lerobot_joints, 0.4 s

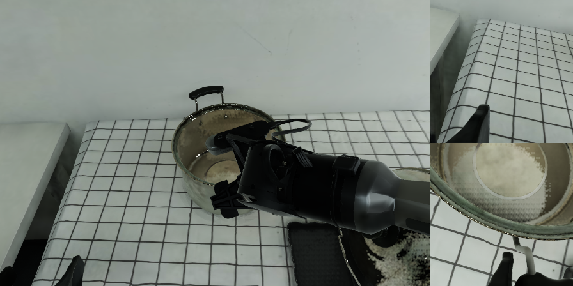R joints 58 102 -76 -33 55 57, 306 -21 140, 51 -3 -86, 22 -96 17, 79. L joints 5 -3 3 -12 21 1, 177 294 143, 95 0 -30, 6 -98 17, 100. Camera 17 34 572, 68 3 -73, 0 -100 -4
{"right_j1.pos": 57.5, "right_j2.pos": 102.5, "right_j3.pos": -75.8, "right_j4.pos": -33.0, "right_j5.pos": 55.2, "right_j6.pos": 56.7, "right_grip.pos": 79, "left_j1.pos": 5.4, "left_j2.pos": -2.6, "left_j3.pos": 2.7, "left_j4.pos": -12.1, "left_j5.pos": 20.9, "left_j6.pos": 1.0, "left_grip.pos": 100}

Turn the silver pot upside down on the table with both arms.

{"right_j1.pos": 54.2, "right_j2.pos": 98.5, "right_j3.pos": -70.6, "right_j4.pos": -30.1, "right_j5.pos": 48.7, "right_j6.pos": 46.1, "right_grip.pos": 38, "left_j1.pos": 5.4, "left_j2.pos": -2.6, "left_j3.pos": 2.7, "left_j4.pos": -12.1, "left_j5.pos": 20.9, "left_j6.pos": 1.0, "left_grip.pos": 100}
